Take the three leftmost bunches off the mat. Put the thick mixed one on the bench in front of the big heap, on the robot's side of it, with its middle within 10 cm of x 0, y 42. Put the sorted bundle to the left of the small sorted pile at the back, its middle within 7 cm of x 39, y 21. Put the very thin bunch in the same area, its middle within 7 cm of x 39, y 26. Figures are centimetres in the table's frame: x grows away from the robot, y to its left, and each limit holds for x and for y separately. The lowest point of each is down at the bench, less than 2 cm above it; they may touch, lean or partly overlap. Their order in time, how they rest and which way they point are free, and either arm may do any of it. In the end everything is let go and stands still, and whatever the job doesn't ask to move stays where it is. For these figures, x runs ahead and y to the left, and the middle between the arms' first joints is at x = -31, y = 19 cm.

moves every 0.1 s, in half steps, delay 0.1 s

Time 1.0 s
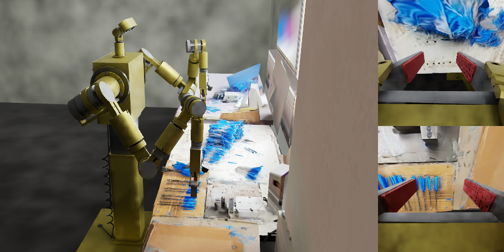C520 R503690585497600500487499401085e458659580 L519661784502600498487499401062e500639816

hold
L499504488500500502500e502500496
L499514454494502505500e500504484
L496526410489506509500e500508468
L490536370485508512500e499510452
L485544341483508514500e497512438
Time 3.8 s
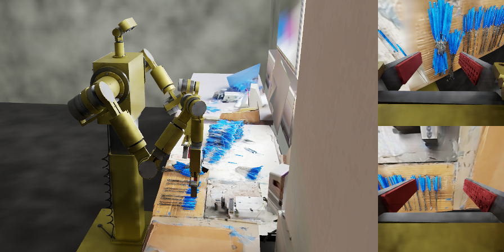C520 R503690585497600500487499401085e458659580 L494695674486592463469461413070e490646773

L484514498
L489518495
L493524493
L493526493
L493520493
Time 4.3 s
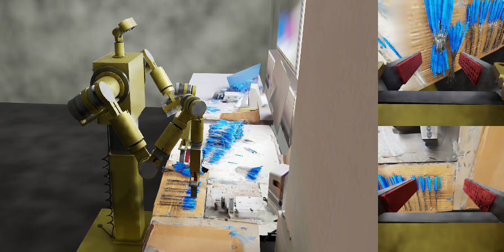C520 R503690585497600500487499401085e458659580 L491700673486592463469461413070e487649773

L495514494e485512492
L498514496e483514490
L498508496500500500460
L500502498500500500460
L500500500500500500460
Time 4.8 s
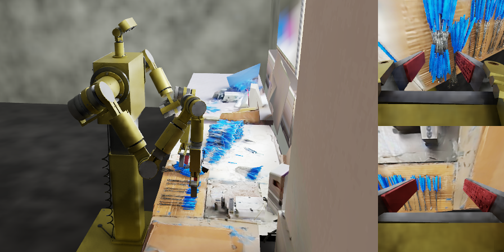C520 R503690585497600500487499401085e458659580 L490704672487592463469461413050e485652771

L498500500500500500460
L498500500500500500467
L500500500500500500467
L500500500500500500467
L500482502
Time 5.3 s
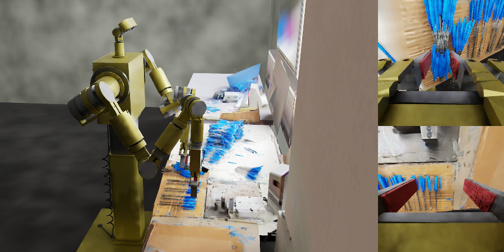C520 R503690585497600500487499401085e458659580 L490703671487592463469461414034e485651771

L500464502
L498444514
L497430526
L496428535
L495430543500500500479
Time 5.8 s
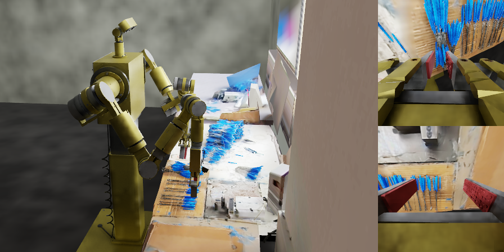C520 R503690585497600500487499401085e458659580 L489691676486592464469461413012e488648771

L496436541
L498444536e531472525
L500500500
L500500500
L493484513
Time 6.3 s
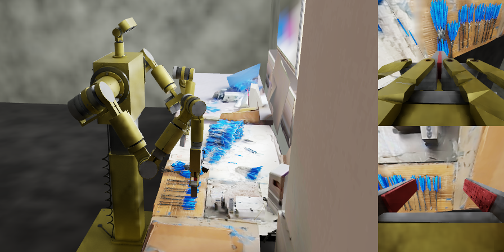C520 R503690585497600500487499401085e458659580 L488680683486592464469461413000e492644775

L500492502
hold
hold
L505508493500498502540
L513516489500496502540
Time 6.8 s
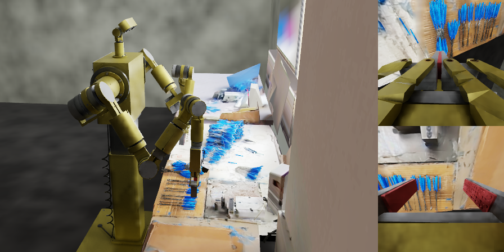C520 R503690585497600500487499401085e458659580 L488679684486592464469461413003e493644775

L515518488500496500540
L513514491500496500533
L511514491500496500519e507494509
L513516489500496500510e509494509
L515518492
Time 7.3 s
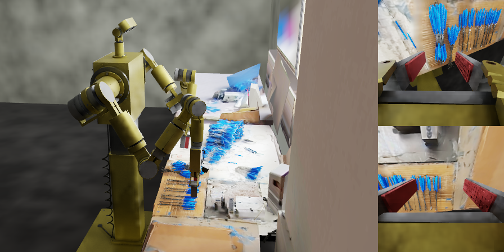C520 R503690585497600500487499401085e458659580 L491683680487592463473460412058e493644775

L511514491500496498500
L509512491
L507512493
L510510495500498500500
L508508495
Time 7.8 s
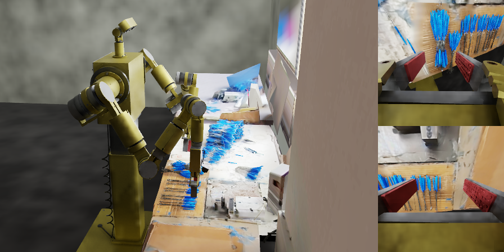C520 R503690585497600500487499401085e458659580 L495687678489592462475461411059e493644775

L505508493500498500500
L504506496
L504504498
L506506497500498500500
L506506495
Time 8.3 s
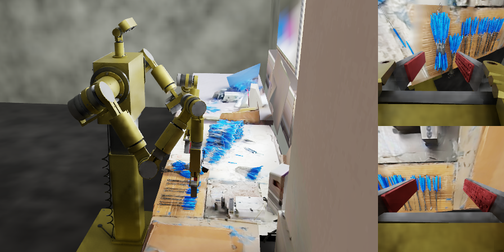C520 R503690585497600500487499401085e458659580 L496688677489592462476461411059e492644775

L504506496
L504504498
L504504498500498500500
L504504498
L502504498
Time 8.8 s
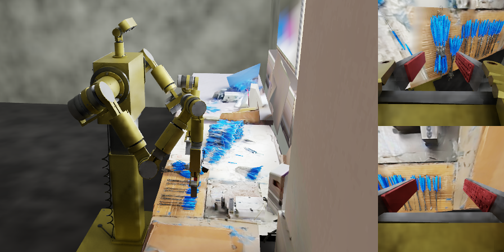C520 R503690585497600500487499401085e458659580 L497690676490592462477461411059e492644775

L502502498
L504502498
L504504498500498500500
L502504498
L502502498
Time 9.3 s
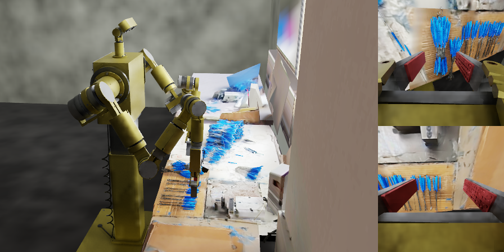C520 R503690585497600500487499401085e458659580 L498691676490592462478461411059e492644774

L502502498
L504504498
L504504498
L502502498500498500500
L502502500
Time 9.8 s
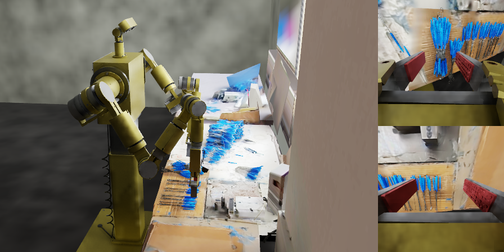C520 R503690585497600500487499401085e458659580 L499692675490592462479461410059e492644774

hold
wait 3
L498510496
L495520492
L495522492500498500500
L498514496
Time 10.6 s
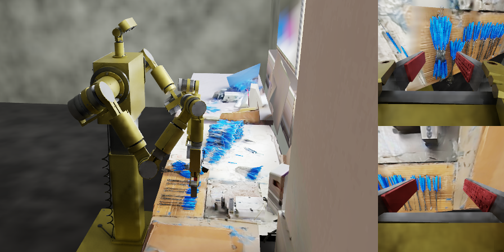C520 R503690585497600500487499401085e458659580 L498694674491592462479461410059e491646774

L498512496
L497514494
L497514494
L498512496e485514492
L498512496500498498500e485516492
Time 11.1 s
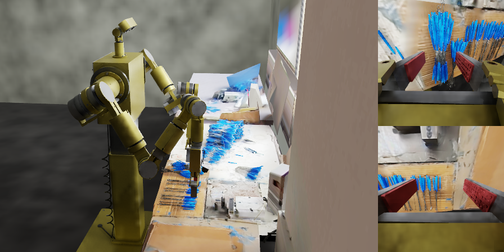C520 R503690585497600500487499401085e458659580 L498698673491592462480461410059e490647774

L498508496
L500508498
L500508496
L498508498
L498508498
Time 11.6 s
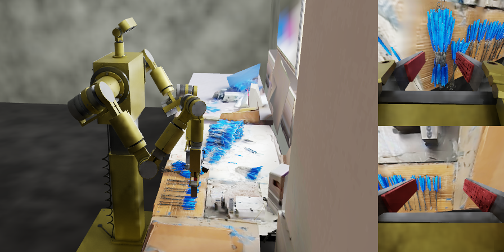C520 R503690585497600500487499401085e458659580 L497700672492592461480461410059e488649773

L500508498
L500506498
L500504498e489506491
L500504498e489508491
L498506496
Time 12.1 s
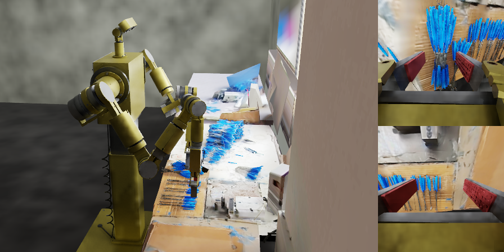C520 R503690585497600500487499401085e458659580 L497702671492592462480461410059e486650772

L500506498
L500504498
hold
L500504500
L500504498
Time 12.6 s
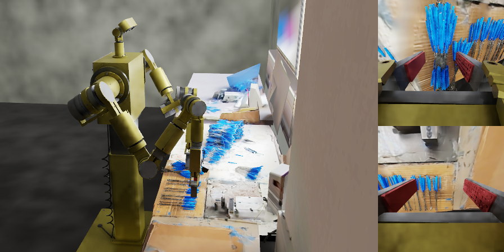C520 R503690585497600500487499401085e458659580 L497703671492592461481461410059e486651772

L500504498
L500504498
L500504498
L500506498
hold
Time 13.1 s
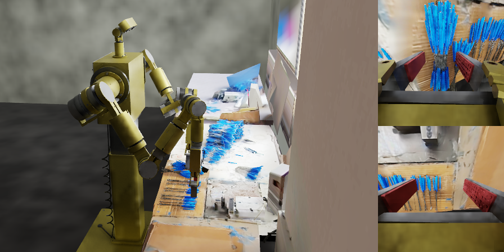C520 R503690585497600500487499401085e458659580 L497704670492592461481461410059e485651772

L500500500500500500460
L500500500500500500460
L500500500500500500460
L500500502500500500464
L500500502500500500464
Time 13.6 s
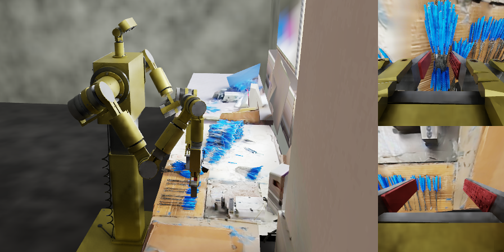C520 R503690585497600500487499401085e458659580 L497704670492592461480460410037e485651771

L500500500500500500464
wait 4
L500482500
L498464502
L496442515
L493426527
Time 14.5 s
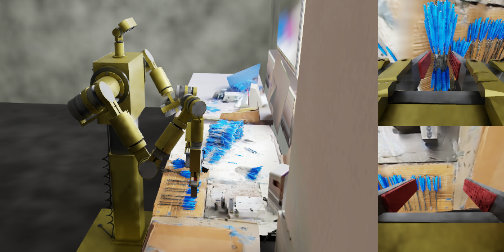C520 R503690585497600500487499401085e458659580 L496700671492592462480461410037e486650771

L490426537
L489428543
L490436539500502500490e528474517
L490442535e530468517
L498466520
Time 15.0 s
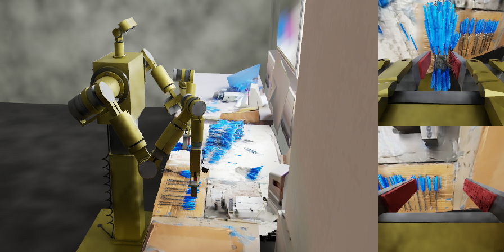C520 R503690585497600500487499401085e458659580 L493681681491592462480461410036e491645774

L502492504
hold
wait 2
L501504508502502500490e502500504
L501514530504512496490e506502519
L502526558507526491490e515506543
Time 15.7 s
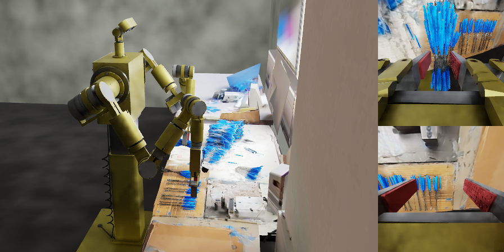C520 R503690585497600500487499401085e458659580 L493679685491592463478462410036e494643777

L503534584509534489490e519504560
L504538606511542487490e520504574
L501540619515548488490e521500582
L498540627515548490490e520494586
L494536629515546492490e514494589
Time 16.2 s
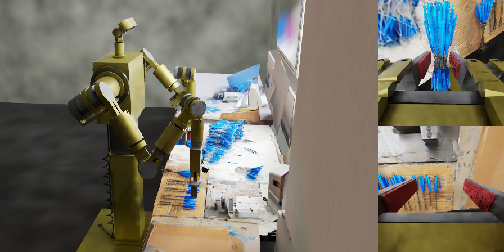C520 R503690585497600500487499401085e458659580 L493688711489597476441475424036e498644794

L489528622513544495490e511490579
L489520606512538497490e506490570
L491514579510528499490e503490550
L493508547506516499490e501492530
L498502518502506500490e501498512
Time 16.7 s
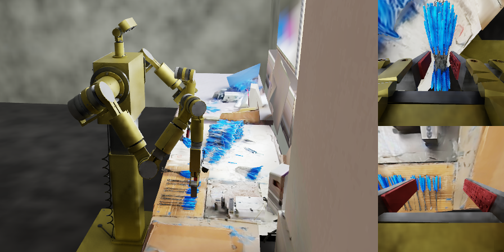C520 R503690585497600500487499401085e458659580 L490694738487599491417484447036e500642811

hold
hold
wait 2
L500512500
L500524500
L500524500e472548487
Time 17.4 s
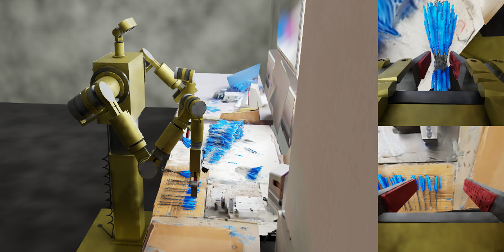C520 R503690585497600500487499401085e458659580 L490695739487599492415485449036e500643813

L498524500e464558480
L494528497
L496524498
L498518500e470538485
L500514500e463546478
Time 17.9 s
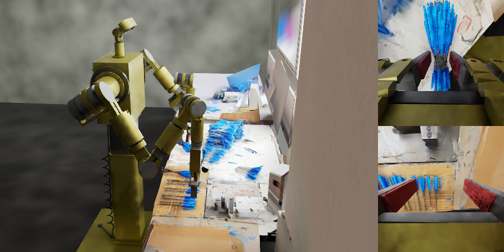C520 R503690585497600500487499401085e458659580 L490702739487599492415485449036e494651811

L495508494498500502522
L498502498498500502522
L500500500500500500521
L500500500500500500507
hold
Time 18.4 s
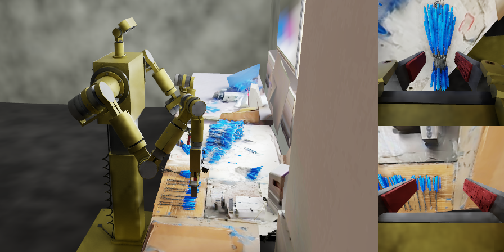C520 R503690585497600500487499401085e458659580 L490703739487599492415484449057e490656808

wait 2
L500482502
L502464502
L502438498e506492459
L502420498e510486445
L499422492
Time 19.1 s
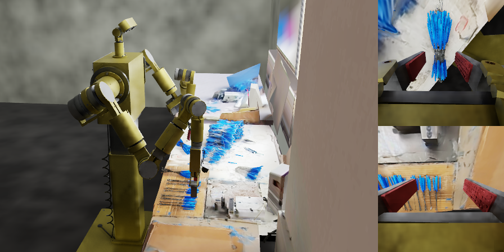C520 R503690585497600500487499401085e458659580 L490694740486599493416484449057e492654804

L502430496
L502460498
L502488496
hold
hold
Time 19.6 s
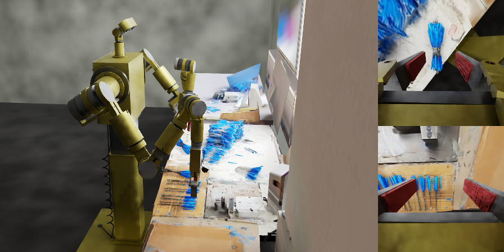C520 R503690585497600500487499401085e458660581 L490682739486599491415484449057e495650797

R499502506e500502504
R495512527496502502500e500508518
R492522553492502505500e502514534
R489528580492502503500e501520550
R483530600490504501500e497524565
R477528617490504499500e496524577
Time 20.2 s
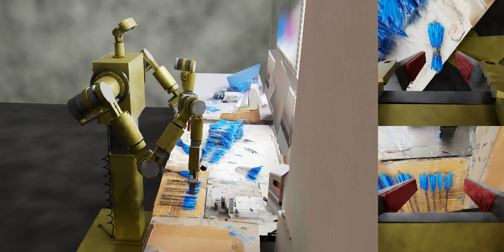C520 R501695598495600494484493402085e458663589 L490682739486599491415484449057e495650797

R474522632493502495500e493522585
R469514640495502490500e490520592
R465504643499504488500e486514594
R463492643502504486500e484510592
R464484635506506483500e481504587
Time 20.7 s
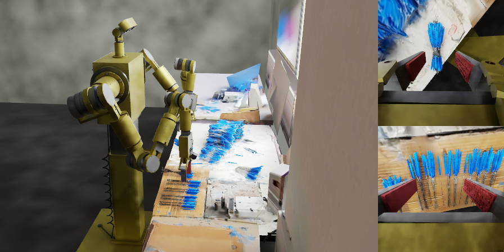C520 R493699634503599488477489403085e455668611 L490682739486599491415484449057e495650797

R467478618508506485500e482500574
R468476598509504487500e485496564
R475480569509504489500e485498546
R484486542505500493500e491498527
R496494517e497498510
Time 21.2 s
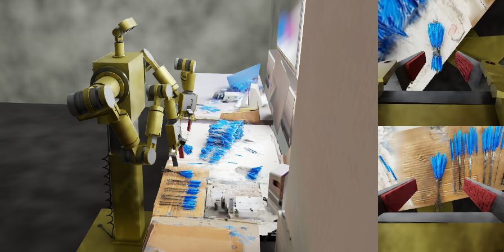C520 R486693659515599495471499404085e451668628 L490682739486599491415484449057e495650797

hold
hold
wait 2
R500512498500502502469
R500524496502504502469
R500522496500502500477
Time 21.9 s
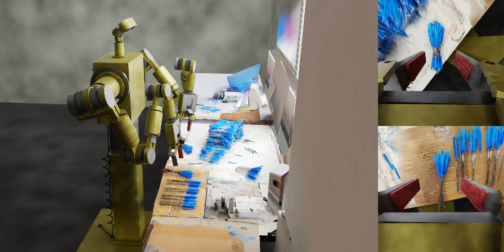C520 R485694661515599496471500404068e450668628 L490682739486599491415484449057e495650797

R500522496
R502526498500502500506e501508470
R502524496e503506472
R504522496
R504526498
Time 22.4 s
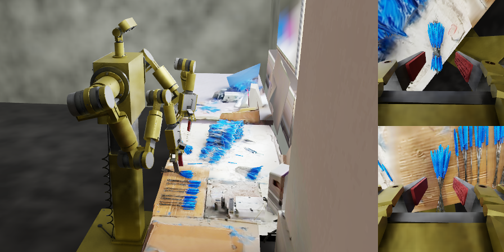C520 R486700660515599496469501405051e449671623 L490682739486599491415484449057e495650797

R502522498
R502518498
R502514498
R500508498500500500460
R500502500500500500460
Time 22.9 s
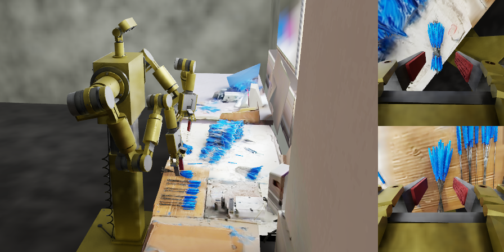C520 R486705660515599496469501405046e448673619 L490682739486599491415484449057e495650797

R500500500500500500460
R500500500500500500469
R500500500500500500469
R500500500500500500469
R502480500
R502460500
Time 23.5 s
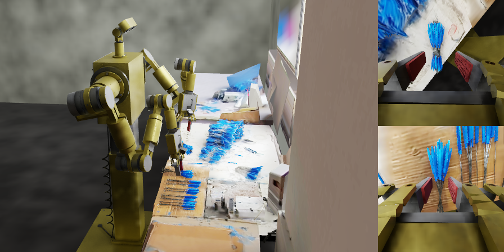C520 R486705659515599495469500405032e448672620 L490682739486599491415484449057e495650797

R520440500
R536426500
R548422499
R552424498e569436507
R554424498e574430496
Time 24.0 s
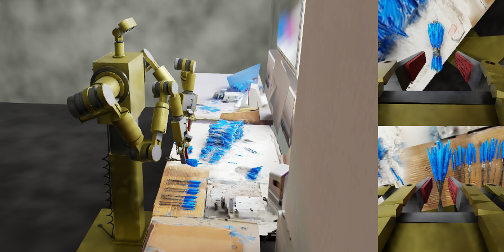C520 R494688659514599496469501405032e458662627 L490682739486599491415484449057e495650797

R556420496
R550430497
R544438499e549436489
R524466499e532460482
R508490495
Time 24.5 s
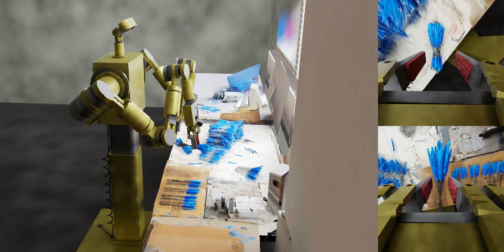C520 R506670658515599496469501405032e473646626 L490682739486599491415484449057e495650797

hold
hold
R502502504e500498500
R512506515502498500490e502496500
R521508530504496500490e504494498
R533512541506496497490e508490497
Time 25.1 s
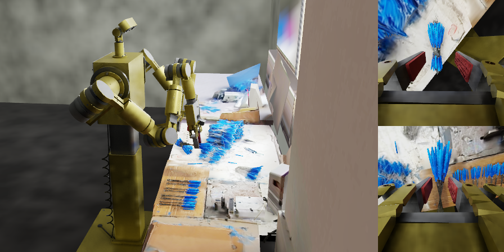C520 R508670661515599497470502405032e474644626 L490682739486599491415484449057e495650797

R544518550506496495490e510488495
R550522557506496495490e510484495
R559526562508494495490e511482495
R569530563509494493490e511482495
R577532560509496491490e511480493
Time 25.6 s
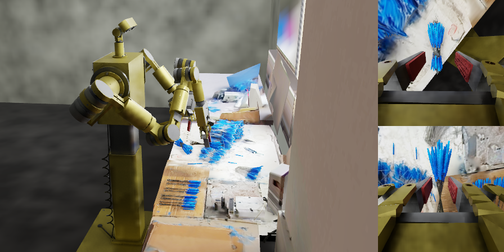C520 R523676677519598506475510404032e477640624 L490682739486599491415484449057e495650797

R581534556509496491490e513478495
R588536551509496489490e513478495
R593536542507496487490e513476495
R596534532507496487490e513476495
R599530521508498485490e511478493
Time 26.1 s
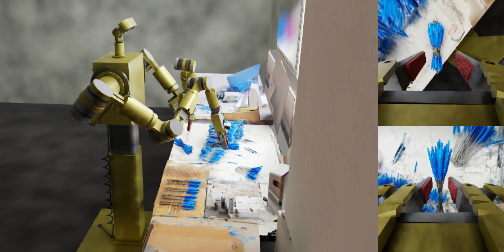C520 R547685692530594516482522404032e480635623 L490682739486599491415484449057e495650797

R596526514506498485490e511480493
R591522506504498485490e510478495
R586518499504500485490e509482493
R578512492504498485490e507484493
R567510487503498488490e505488493
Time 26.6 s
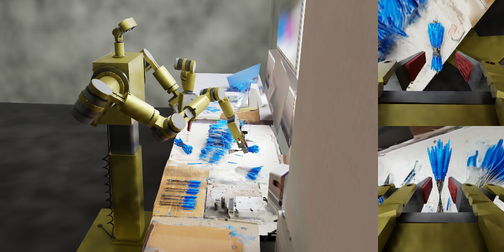C520 R572691695543588522488530405032e483629621 L490682739486599491415484449057e495650797

R555506486501500490490e506488497
R539502490501500492490e504490498
R519500494e502496498
R508500495e500498500
hold
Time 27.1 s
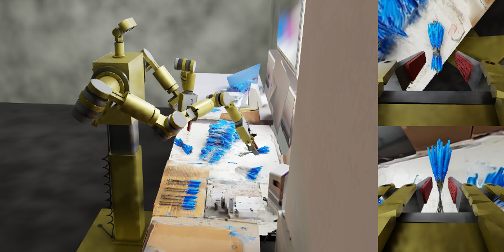C520 R583692692549584524491532406032e484627620 L490682739486599491415484449057e495650797

hold
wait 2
R500512502
R502524502
R502528500
R502528498498502498490e489522509
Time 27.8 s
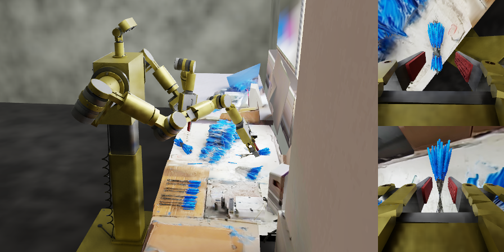C520 R584695692549584524491532406032e484627621 L490682739486599491415484449057e495650797

R500528500e489524511
R498530502
R500522500
R500516500
R500508500500500500516
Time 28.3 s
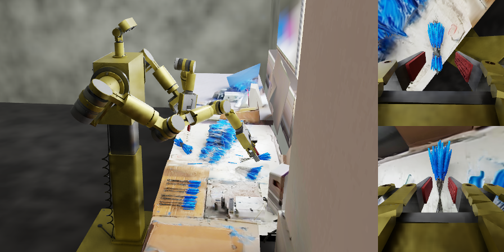C520 R585701692550583523491532406032e482631623 L490682739486599491415484449057e495650797

R500502500500500500516
R500502500500500500515
R500500500500500500507
hold
hold
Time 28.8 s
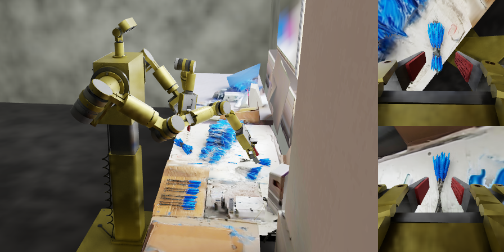C520 R584702692550583523490532406045e482631622 L490682739486599491415484449057e495650797

hold
R494478497
R489454495
R473434489502500500474
R453424477500500500474
R453428477500500500482e496520462
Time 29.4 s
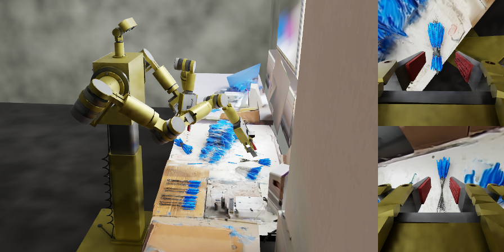C520 R579691690550584523490531406028e482632618 L490682739486599491415484449057e495650797

R453438477e495518472
R475464493
R498492498
hold
hold
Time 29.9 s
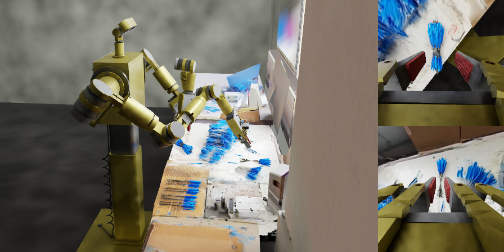C520 R572681687550584523490531406017e482635612 L490682739486599491415484449057e495650797

hold
R490506497500500502500e498506496
R460522488499500508500e493518489
R423540476496500517500e486530483
R391552464493500525500e479540478
R364558451491498529500e473550473
R346556438489498531500e466556465
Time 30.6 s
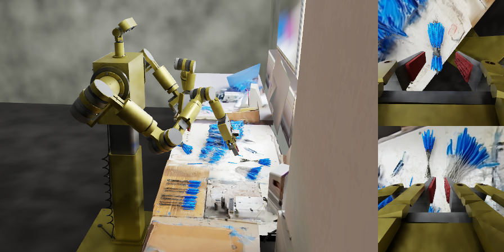C520 R552691680536591519486526404017e478642608 L490682739486599491415484449057e495650797

R337552425487496532500e462558464
R336542417485494530500e458556464
R344532414485494528500e456552467
R360522415486492524500e458546468
R387512426488492517500e463536474
